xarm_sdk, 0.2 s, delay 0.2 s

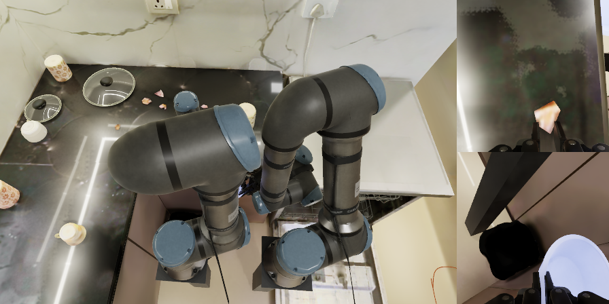R 258 -19 -58, -18 61 -77, 43 76 49, 7. L 399 177 12, 0 0 -100, -99 10 0, 18. Camera -145 17 977, 49 3 -87, 6 -100 1
right.set_servo_cartesian([258.4, -18.5, -58.2, 147.4, -23.4, 164.9])
right.set_gripper_position(71)
left.set_servo_cartesian([398.5, 177.4, 11.9, 180.0, -0.1, -95.9])
left.set_gripper_position(178)

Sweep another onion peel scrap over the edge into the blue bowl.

right.set_servo_cartesian([258.5, -18.6, -58.2, 147.5, -23.4, 164.9])
right.set_gripper_position(0)
left.set_servo_cartesian([362.1, 54.7, 11.0, 179.9, -0.1, -138.6])
left.set_gripper_position(182)
